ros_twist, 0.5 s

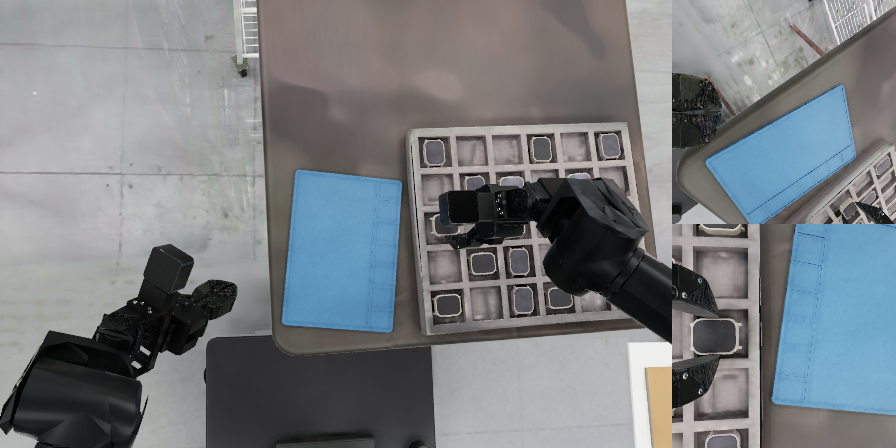R 393 -152 -103, -1 21 -98, 100 5 0, 39. L 286 228 -81, 28 -52 -81, -56 -77 30, 0. Camera 281 190 843, 12 -15 -98, -2 -99 14

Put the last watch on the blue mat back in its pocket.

right_twist: {linear: {x: 0.002, y: -0.001, z: -0.032}, angular: {x: 0.00, y: -0.01, z: -0.01}}
right_gripper: {position: 0.052}
left_twist: {linear: {x: -0.074, y: 0.006, z: -0.005}, angular: {x: 0.00, y: 0.00, z: 0.00}}
left_gripper: {position: 0.000}
